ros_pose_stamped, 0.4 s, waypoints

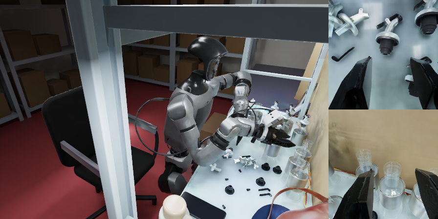R 362 4 189, 90 37 -22, 38 -93 -1, 45. L 160 77 58, 1 -38 -93, -100 -3 0, 43. Camera 307 -717 610, -48 75 -46, 84 54 0
right_pose: {position: {x: 0.3620, y: 0.0045, z: 0.1885}, orientation: {x: -0.766, y: -0.148, z: -0.612, w: 0.124}}
right_gripper: {position: 0.0451}
left_pose: {position: {x: 0.1603, y: 0.0774, z: 0.0578}, orientation: {x: 0.703, y: -0.684, z: 0.139, w: 0.134}}
left_gripper: {position: 0.0432}

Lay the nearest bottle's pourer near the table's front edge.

right_pose: {position: {x: 0.3609, y: 0.0061, z: 0.1885}, orientation: {x: -0.768, y: -0.154, z: -0.609, w: 0.125}}
right_gripper: {position: 0.0463}
left_pose: {position: {x: 0.1571, y: 0.0825, z: 0.0738}, orientation: {x: 0.703, y: -0.685, z: 0.132, w: 0.135}}
left_gripper: {position: 0.0435}
